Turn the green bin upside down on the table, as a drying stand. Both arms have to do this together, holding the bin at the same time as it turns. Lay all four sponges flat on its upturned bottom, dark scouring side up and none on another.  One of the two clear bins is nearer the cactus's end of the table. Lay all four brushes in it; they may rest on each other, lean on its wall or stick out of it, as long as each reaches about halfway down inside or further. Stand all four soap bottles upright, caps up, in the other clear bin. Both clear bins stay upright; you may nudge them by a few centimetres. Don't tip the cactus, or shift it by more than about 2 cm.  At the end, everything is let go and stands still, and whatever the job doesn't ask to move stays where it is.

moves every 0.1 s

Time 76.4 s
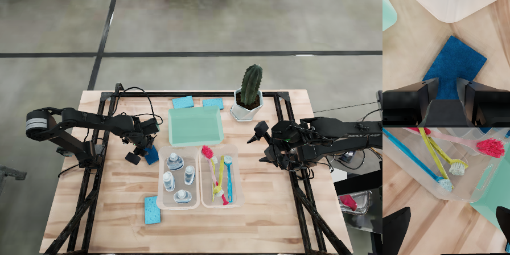C565 R559692314437578500444456570079 L447728326517598491456499410025

L472501477
L472501478
L476501481
L480501484
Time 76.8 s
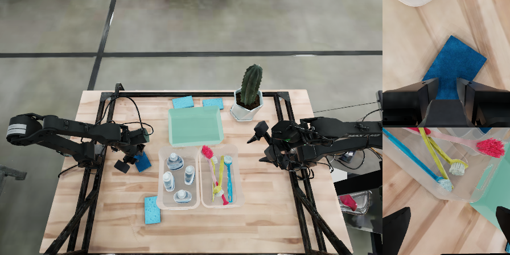C565 R559692314437578500444456570079 L437728317518598491456500410025

L487501489
L490501492
L495501496
L498500499
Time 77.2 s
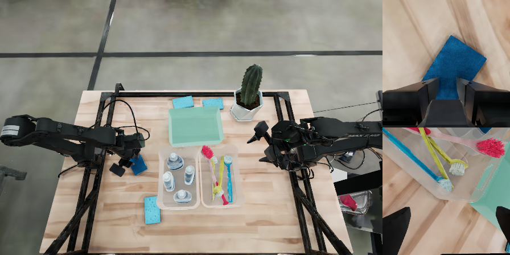C565 R559692314437578500444456570079 L434728315517598491457499410025

hold
hold
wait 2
L503489501499499499500
L504478503499498499500
